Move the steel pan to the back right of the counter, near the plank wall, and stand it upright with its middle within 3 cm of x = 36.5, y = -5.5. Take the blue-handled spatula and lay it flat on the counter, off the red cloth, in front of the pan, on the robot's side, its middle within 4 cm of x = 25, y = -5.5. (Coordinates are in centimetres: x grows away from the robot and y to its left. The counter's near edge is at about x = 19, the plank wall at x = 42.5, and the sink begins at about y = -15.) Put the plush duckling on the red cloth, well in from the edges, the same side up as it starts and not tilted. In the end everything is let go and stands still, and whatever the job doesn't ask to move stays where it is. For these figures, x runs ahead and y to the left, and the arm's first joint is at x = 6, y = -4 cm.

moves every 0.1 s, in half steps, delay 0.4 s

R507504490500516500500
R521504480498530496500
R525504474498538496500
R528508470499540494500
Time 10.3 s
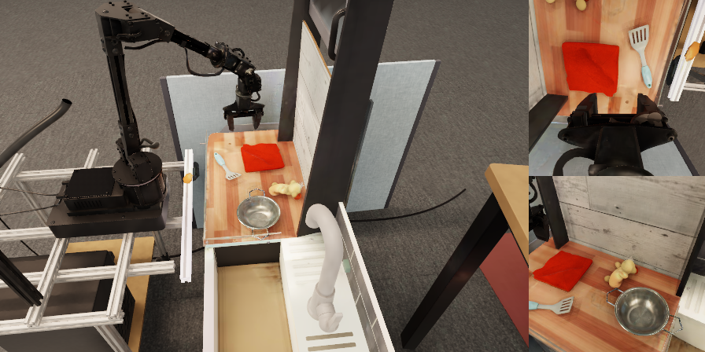C545 R487638425493599507403495477051

R529508469499538494500
R527510468498538496500
R527510468497538498500
R529510469498538496500
R529510469496538495500
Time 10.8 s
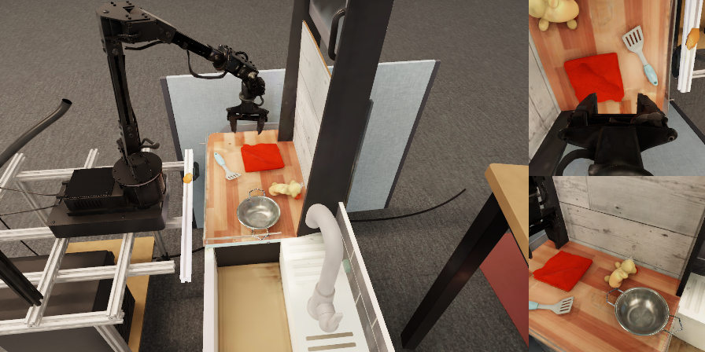C545 R491638420495600509401494510051

R527510468496538495500
R527510468497538498500
R528510466497540498500
R530508467498540496500
R529508469498538496500
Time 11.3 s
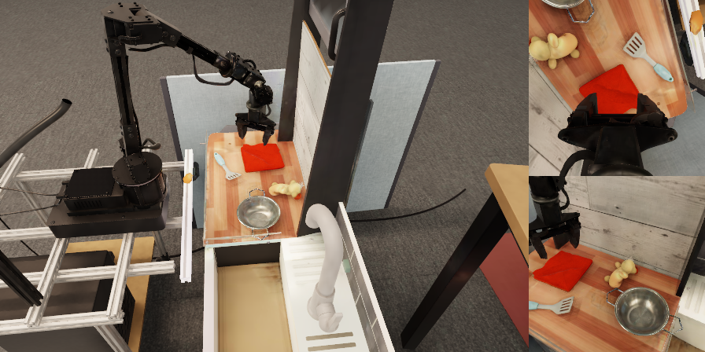C545 R496640414498600507408495540051

R530508467498538496500
R532508468498538496500
R535506471496538495500
R533506469496538495500
R533506469498538496500
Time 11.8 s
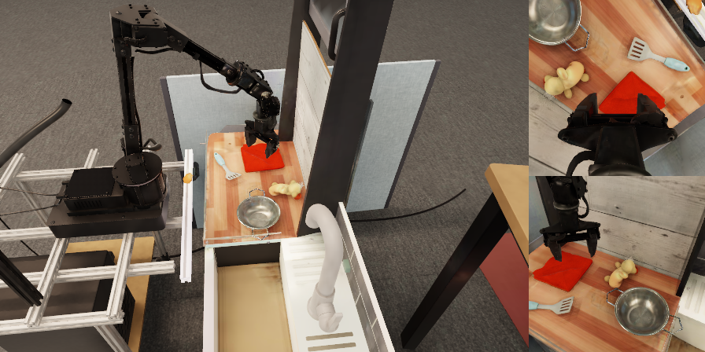C545 R499643407497600505428494569051

R534506468498538496500
R533506469498538496500
R532508468498538496500
R530512467498538496500
R529512469498534496500
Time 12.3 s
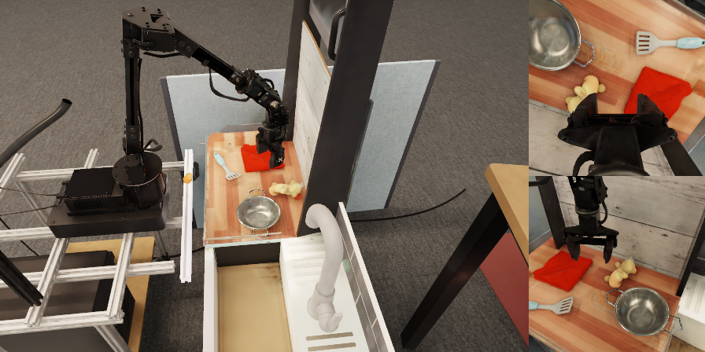C545 R505645401497600503455496589051

R525510478498522496500
R521512483498514496500
R519512486499510494500
R516514487499508494500
R516512487498508496500
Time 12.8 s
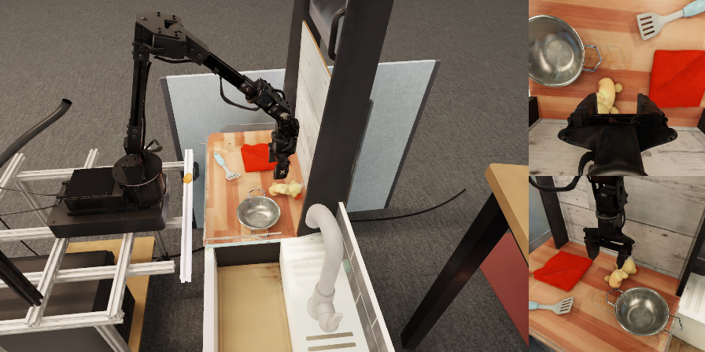C545 R509648396496600502483497599051

R515512489498508496500
R515512489499508494500
R515510489499508494500
R514506490499504494500
R513500492499502494500
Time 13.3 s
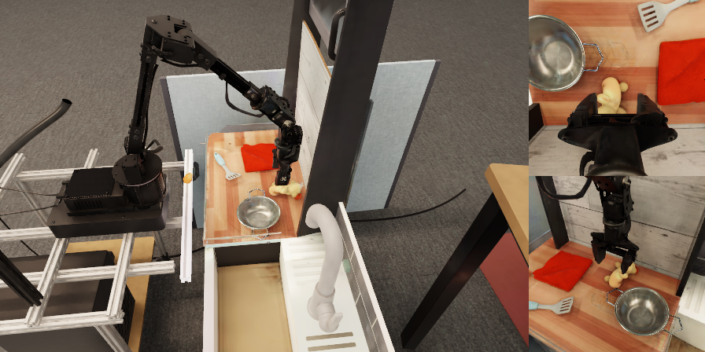C545 R510652394495600502491498600051

R513498495499502494500
R513498495499500494500
R512498494499500494500
R512498494499500494500
R508498496
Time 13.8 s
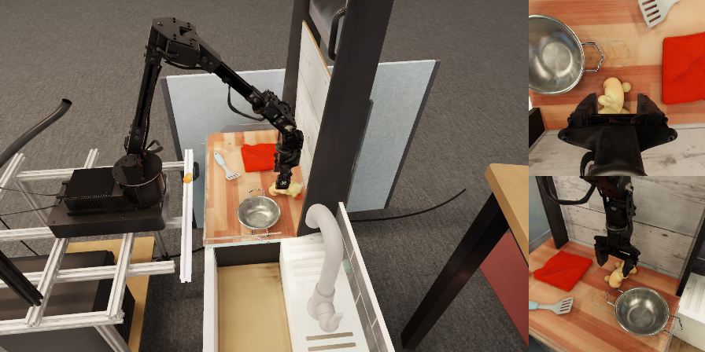C545 R510653393495600501494498600051

R505498496
hold
hold
hold
hold
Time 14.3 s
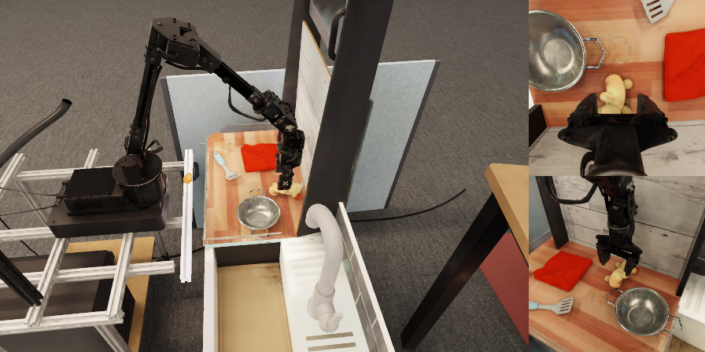C545 R511653393497600501494499600051

R498514496
R493528493
R491540496
R491542499
R488534499
R488524499
R490512500501500503460
R490508500501500503460
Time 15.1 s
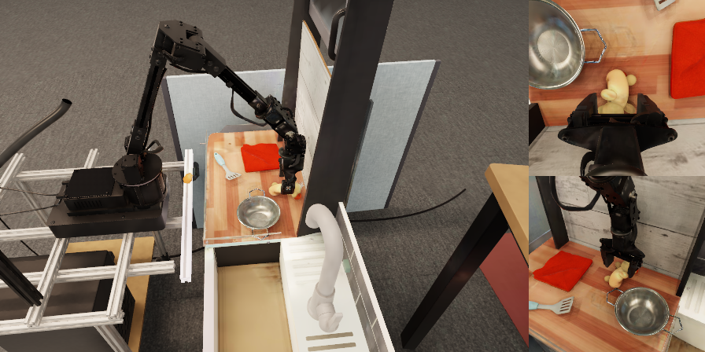C545 R514658392501600501495499600051

R490506500499500504462
R493504500501500503480
R492504502501500503480
R492502502501500503480
R493484500
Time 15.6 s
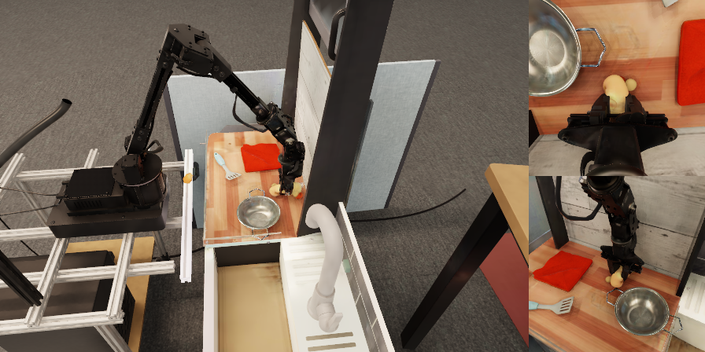C545 R513661392501600501495499600021

R494464501
R496452499
R500444500
R500464500
R503484499
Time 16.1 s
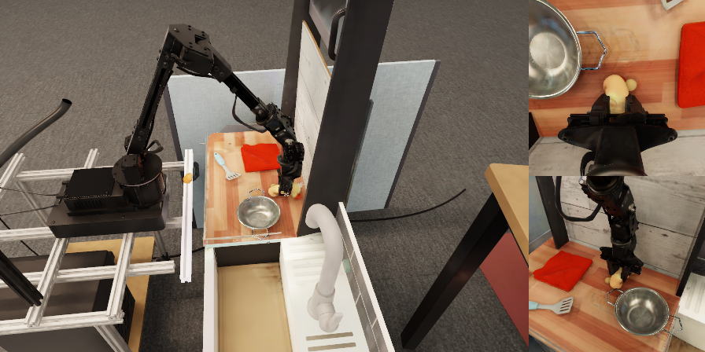C545 R512660392498600501495499600020

R500494500
R500494500
R500494500
R500496500
hold
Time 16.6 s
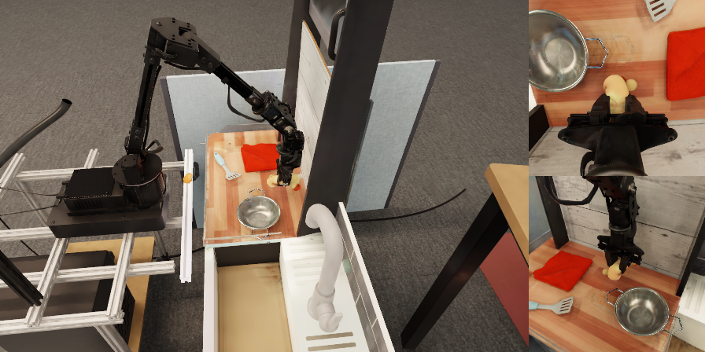C545 R512653392498600501495499600020

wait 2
R491486523500510500490
R480472547500522500490
R475478565498524499490
R471494577500522500490
R469504566501518503490
R467506565499520502490
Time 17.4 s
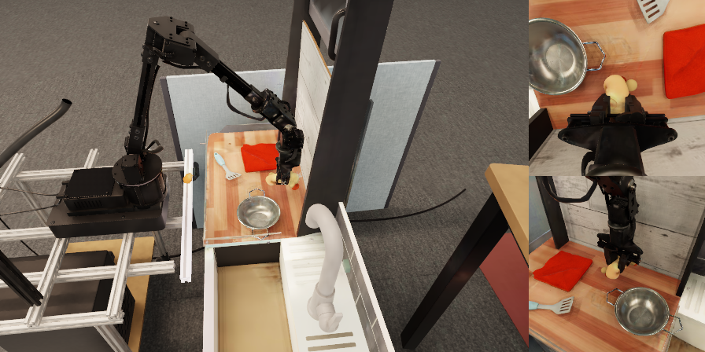C545 R511650395498600501506499600020

R467504569500526500490
R469504566500520500490
R472514561500516500490
R477522555500516500490
R479524548500514500490
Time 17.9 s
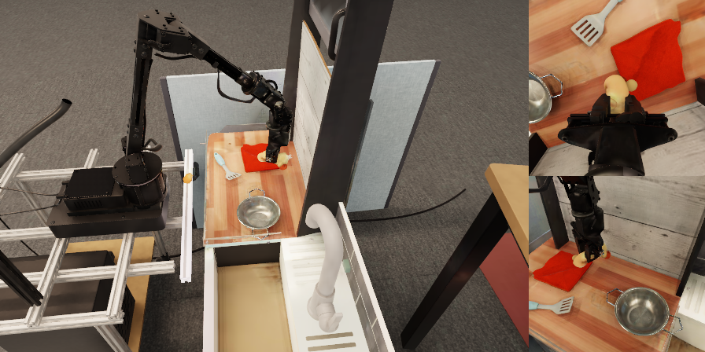C545 R504649411499600500530500595019

R484522537500510500490
R490522525
R497524515501502498490
R501524513
R500522510
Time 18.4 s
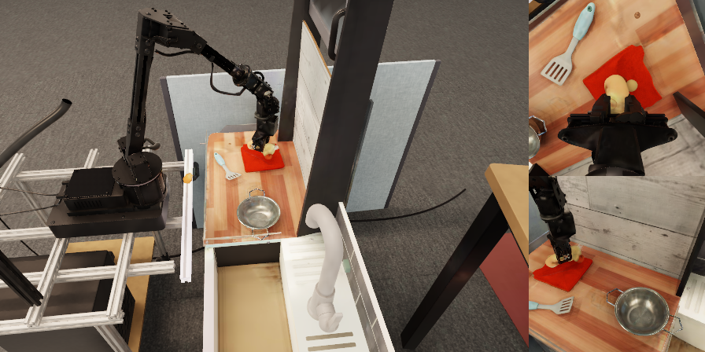C545 R498652421497600499544502590019

R499520509
R499518509503502499490
R500518510
R500518510
R499512509501502498528
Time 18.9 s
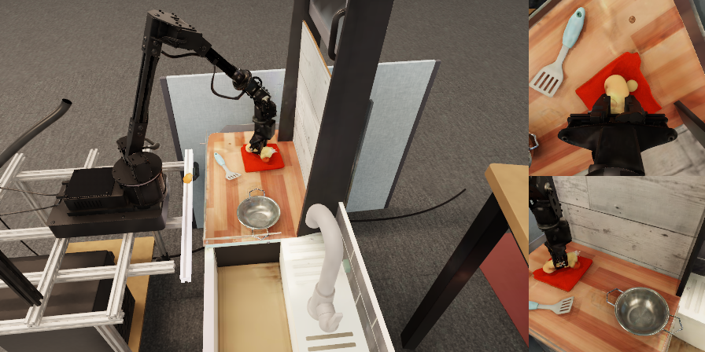C545 R497657423497600499544502590019

R500506507501502498528
R502502508501500498521
R500504507
R500504507
R501504506
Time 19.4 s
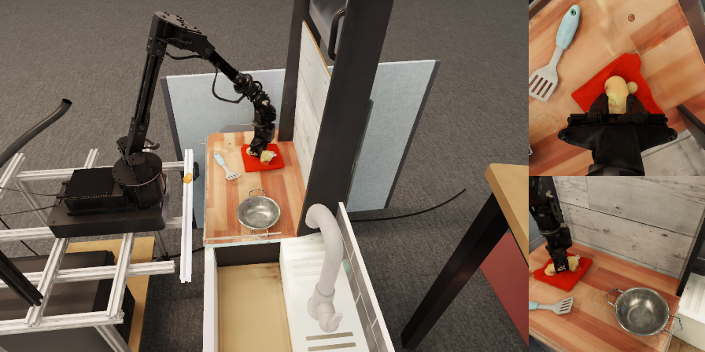C545 R497659423497600499545502589041

R501502506
R502500504
hold
hold
hold
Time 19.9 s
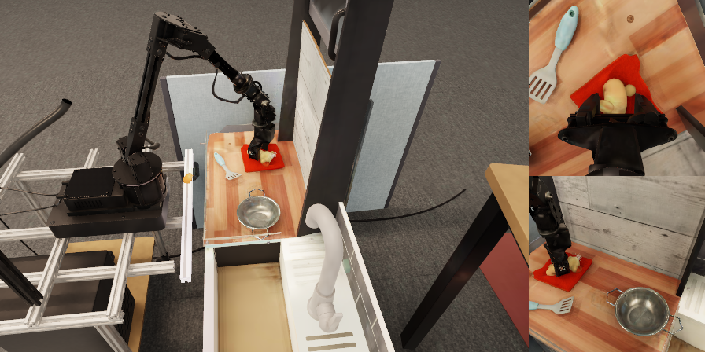C545 R497660423498600499545502589045

R500482500
R499462502
R486448495500510500500
R474440492501518498500
R455458484500524500480
R437480476499530502480
R432494472498532503488
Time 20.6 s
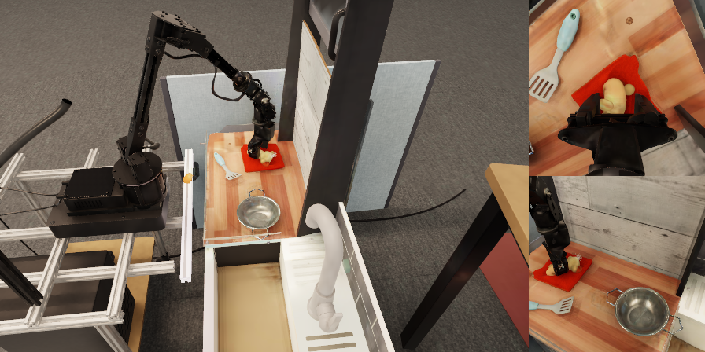C545 R497653424499600500550500587045

R435498475499532502500
R461498485500518500500
R466500486500514500500
R463504484500520500500
R456504482499518502500
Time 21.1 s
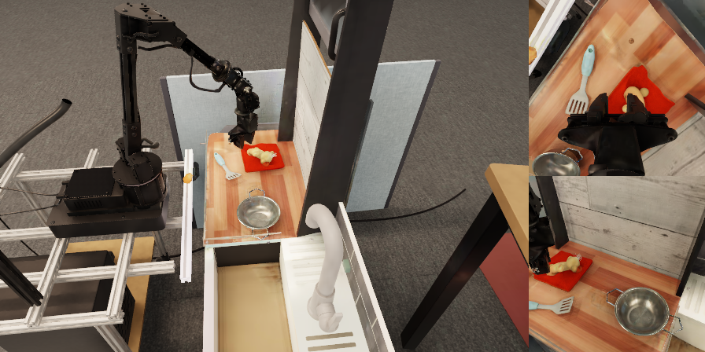C545 R484649420498600500572501570025

R472502488499510502500
R480506491499506502500
R484512491499508502500
R482512490499506502500
R482512490497506501500
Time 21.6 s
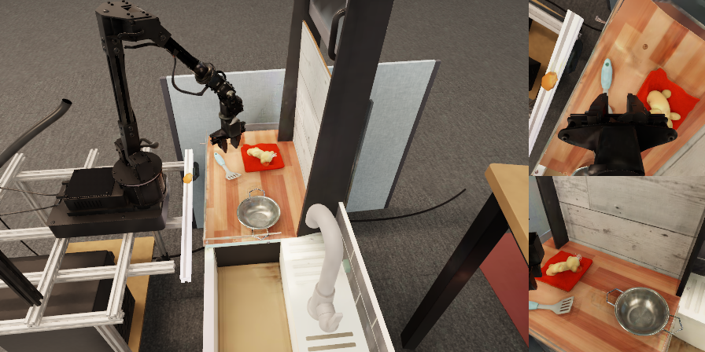C545 R477650417498600500581501559025

R482512490497506501500
R484512491
R484512491499504502500
R487510491
R493504493
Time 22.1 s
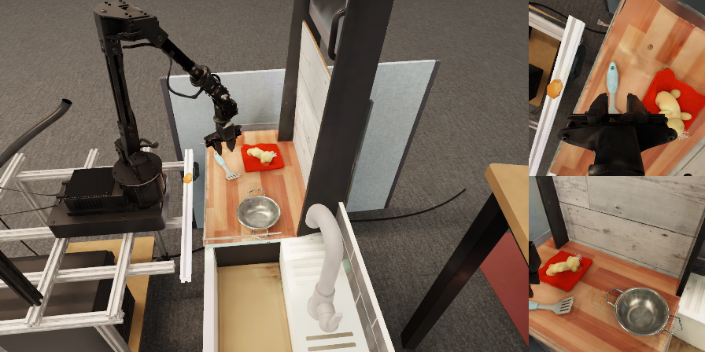C545 R474652417499600501585500553025

R495502494
R495502494
R495502494
R495502494
R495502497
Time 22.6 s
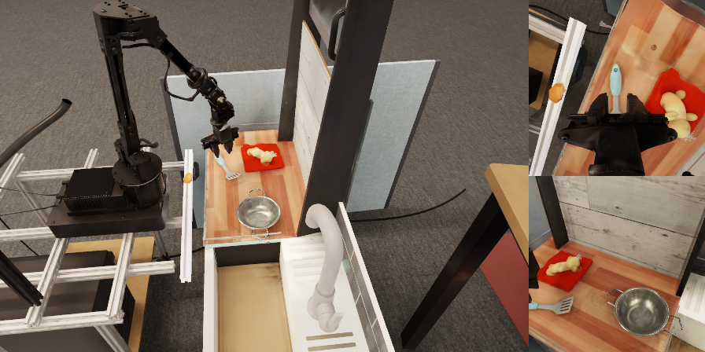C545 R473653416500600501586500552025

R497500498
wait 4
R501518498500498500500
R499536497499494502500
R498546499
R497544498
R498532496
R498520496
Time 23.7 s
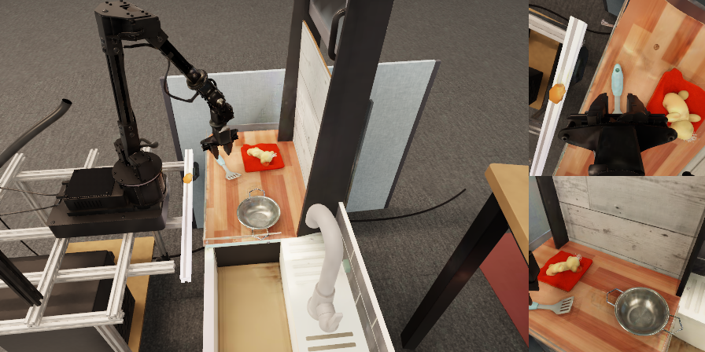C545 R473656416500600501585500553025

R500510500500500500475
R502504501501500498475
R500502500500500500486
R500502500500500500486
R500502500500500500486
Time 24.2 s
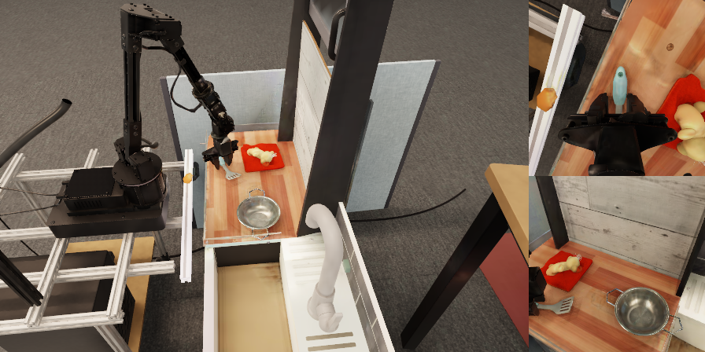C545 R473662415500600500584500554014

R500482500
R498464499
R498454499
R502446504
R503466502
R505484503
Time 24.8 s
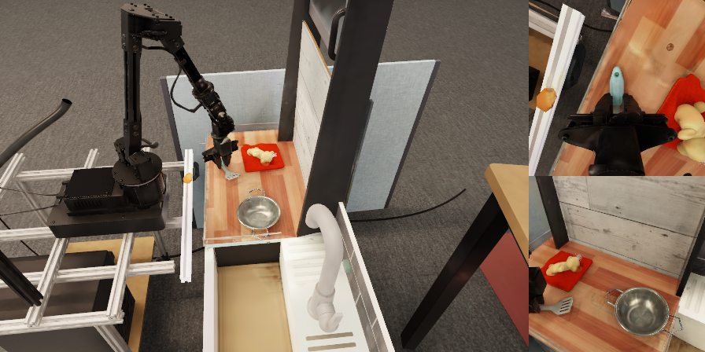C545 R472660415498600499584502554014

R503494502
R502496501
R502496501
R502496501
hold
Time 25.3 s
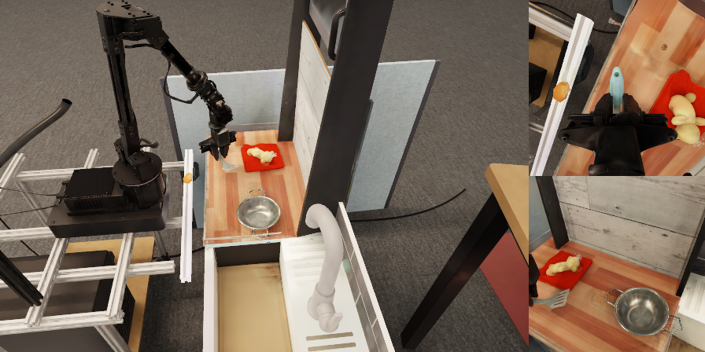C545 R472654415498600499584502553014

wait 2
R506490477501514498490
R507484454500526500490
R516488438501536498490
R514500427499542502490
R513504424499544502490
R513504424500544500490
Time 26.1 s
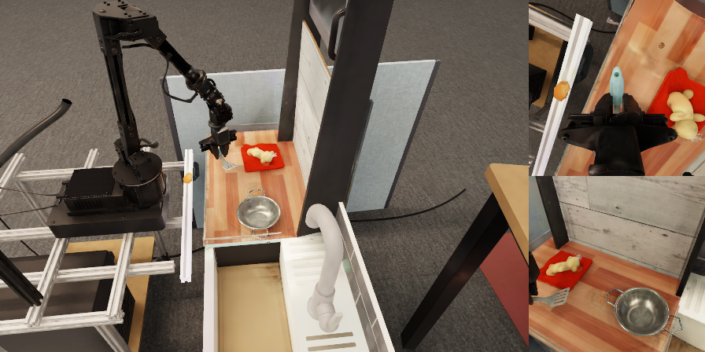C545 R473652413499600500588500548014

R512504426501544498490
R514504427501544498490
R514514434501538498490
R510522444500530500490
R505524455500526500490
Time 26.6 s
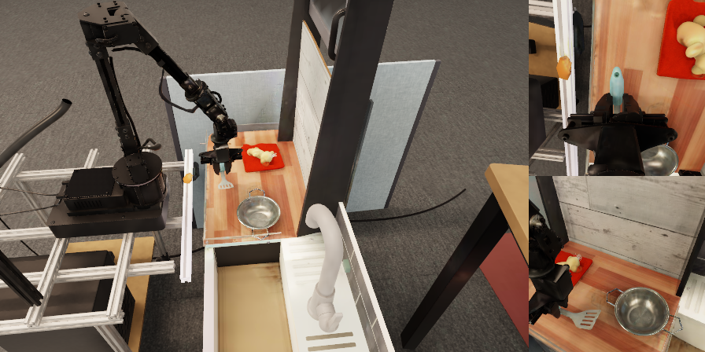C545 R476652396498600500599502515014

R499520470501518503490
R498520482501508503490
R500524490500504500490
R497526493
R497522493502504501490
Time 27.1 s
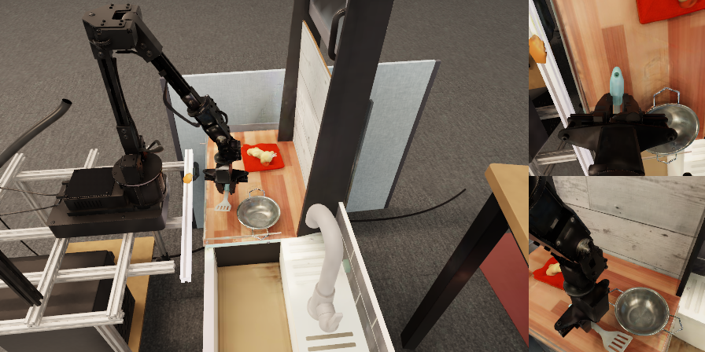C545 R479655384500600500600500491014

R496520492
R495518494499504502490
R496518495
R498518496500504500490
R495512497502504501514
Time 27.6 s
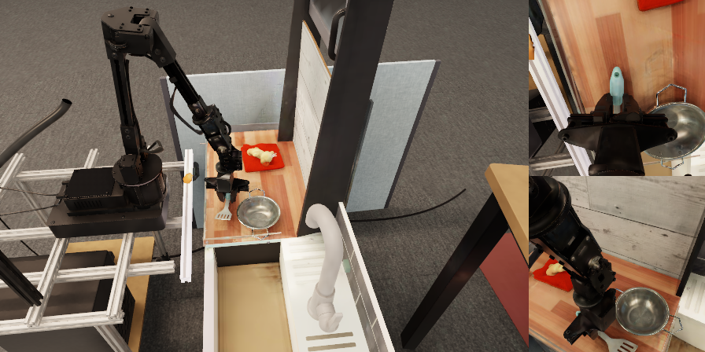C545 R480659382500600500600500491014

R495506497502502501511
R498502496500502500509
R497502498
R497504498
R497504498
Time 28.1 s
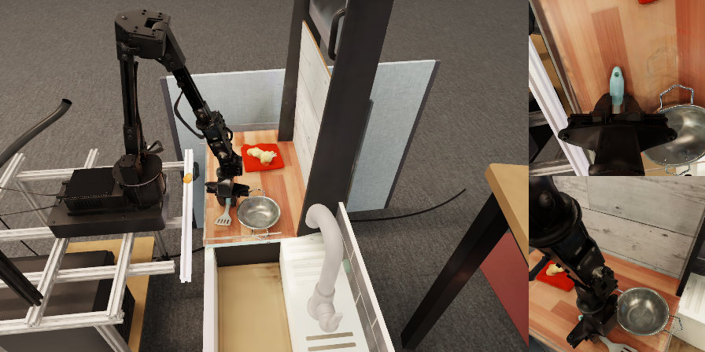C545 R480662382500600500599500489024

hold
hold
hold
hold
R500482500
R500464500
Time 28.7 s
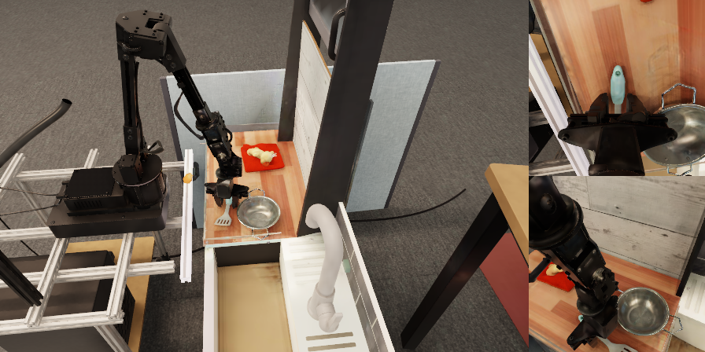C545 R479662382499600500599501489024

R509444501500498500500
R524430504501494498500
R546450510499486497526
R563472514499482494526
R554486513499480497515
R540492513500482500500
R525494510500490500500
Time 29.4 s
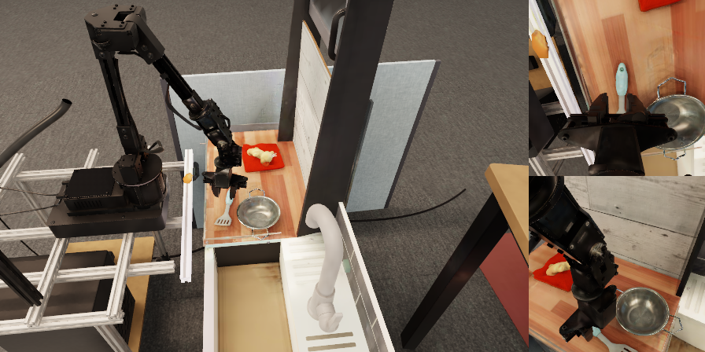C545 R482651382498600501599502489035

R519502508499492502500
R519506508499490502500
R519508508499490502500
R517506507500492500500
R517506507500492500500
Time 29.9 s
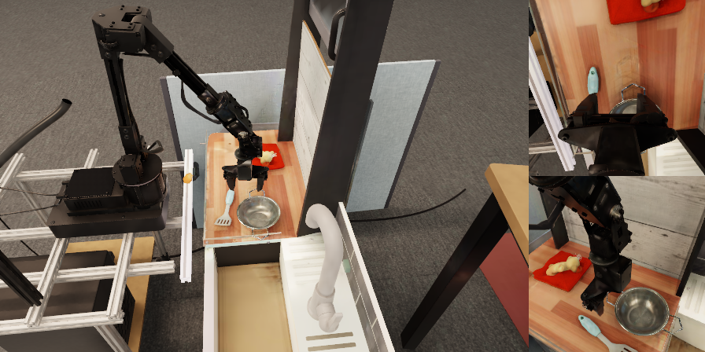C545 R491650384500600501600500499050

R517506507500492500500
R516506509500492500500
R514504507499492497500
R513500506499494497500
R508498506
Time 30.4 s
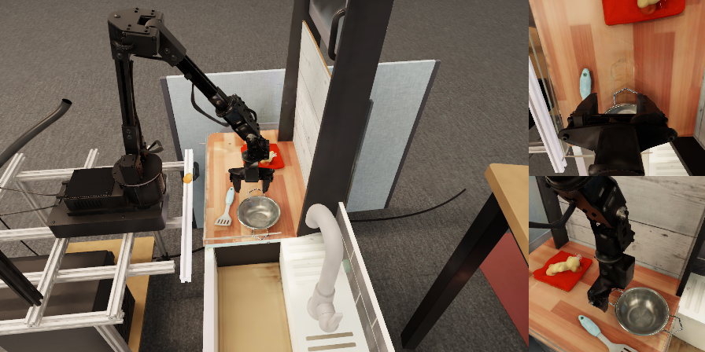C545 R494653385497600501600503504050

R507496505
R507496505
R507496505
R505496506
R503498502
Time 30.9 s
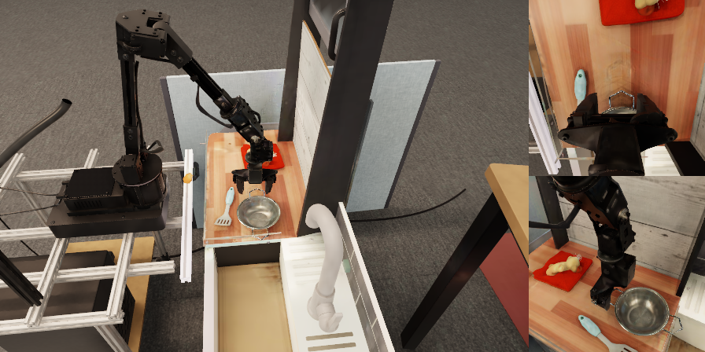C545 R495654385497600501600502505050

R503498502
hold
hold
hold
hold
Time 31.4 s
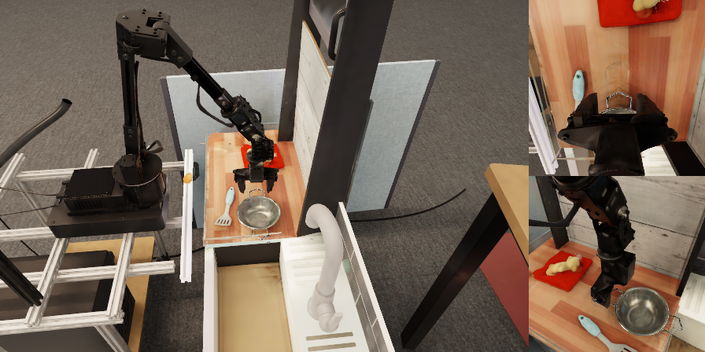C545 R496653386499600501600501507050

R503516499
R504532501
R503532499
R500522500
R500510500500500500460
R500504500500500500460
R503500499501500498463
R503500499501500498465
